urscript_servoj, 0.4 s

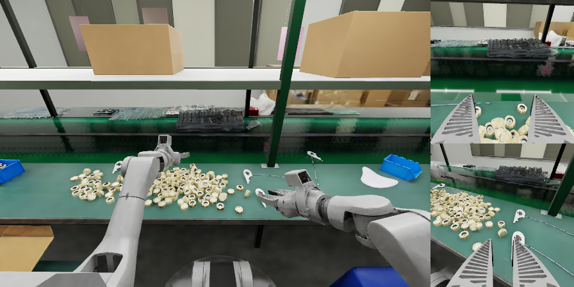R joints -104 -20 7 -148 9 -68 23, 248 -166 108, 77 35 -54, 43 -90 3, 41. L joints 67 0 0 -101 -1 54 -1, 516 224 125, 90 -2 -43, -1 -100 2, 119. Base. Camera -242 26 576, 89 0 -46, 0 -100 0
servoj([-1.8231, -0.3464, 0.1285, -2.5914, 0.1637, -1.1845, 0.4002]) # right
rq_move(168) # right
servoj([1.1754, 0.0018, -0.0050, -1.7661, -0.0187, 0.9365, -0.0119]) # left
rq_move(2) # left
set_base([0.000, 0.000, 0.0000])

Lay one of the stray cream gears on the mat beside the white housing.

rq_move(167) # right
set_base([0.020, -0.002, 0.0007])
